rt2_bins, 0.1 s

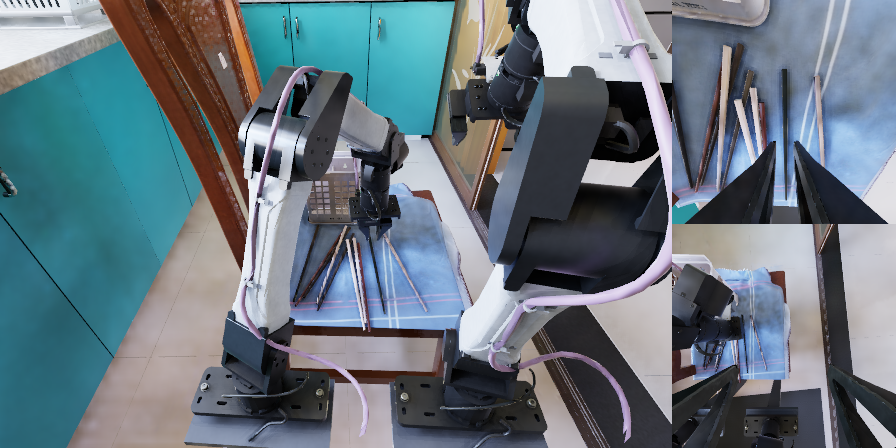R 278 -191 323, 49 0 -87, 1 -100 1, 90. L 352 -21 59, 9 0 -100, 11 -99 1, 17. Camera -240 1 556, 78 8 -62, 7 -100 -4

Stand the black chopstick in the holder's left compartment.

0 128 128 128 128 128 128 0 128 128 126 128 128 128 207
